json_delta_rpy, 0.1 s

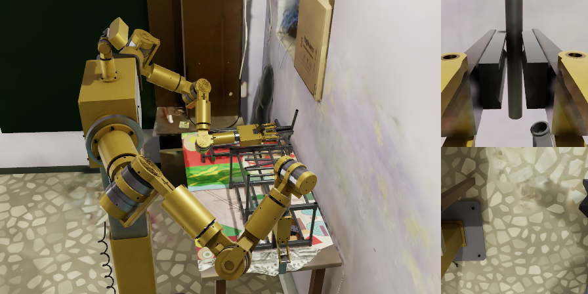R 441 -464 268, 3 2 -100, -2 -100 -2, 91. L 650 232 297, 100 6 2, 6 -95 -31, 10. Camera 122 -1490 1426, 11 82 -56, 99 -13 0

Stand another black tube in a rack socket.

{"left": {"position": {"x": 1.1, "y": -1.0, "z": -2.5}, "grip": 0.00}}
